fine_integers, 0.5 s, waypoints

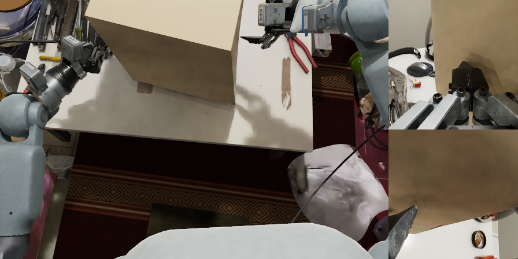R 592 -104 245, 47 67 -58, 75 4 66, 101. L 600 200 175, 76 -64 -13, -63 -77 11, 0. Camera 104 25 901, 31 -2 -95, -5 -100 0
59156,-10399,24482,-16202,-22554,-14368,10140,60012,20018,17529,19454,-5919,16475,0

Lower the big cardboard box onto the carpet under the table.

58677,-9544,24895,-15968,-22449,-14486,10140,59297,18805,18372,19100,-6134,16430,0
